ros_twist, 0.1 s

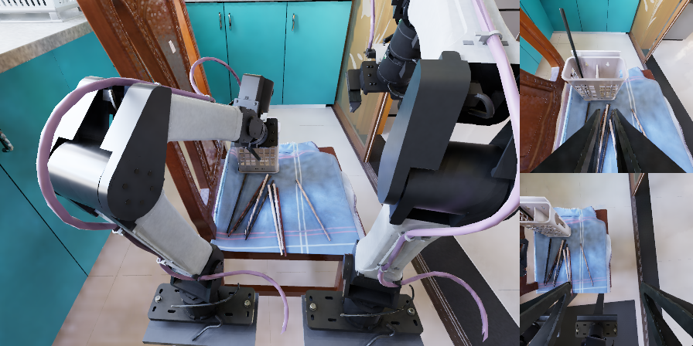R 279 -191 323, 49 0 -87, 1 -100 1, 90. L 370 56 201, 82 -4 -57, -2 -100 4, 17. Camera -240 1 556, 78 8 -62, 7 -100 -4

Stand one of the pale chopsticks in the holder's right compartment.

right_twist: {linear: {x: 0.000, y: 0.000, z: 0.000}, angular: {x: 0.00, y: 0.00, z: 0.00}}
right_gripper: {position: 0.090}
left_twist: {linear: {x: -0.080, y: -0.088, z: -0.118}, angular: {x: -0.09, y: 0.95, z: 0.09}}
left_gripper: {position: 0.016}
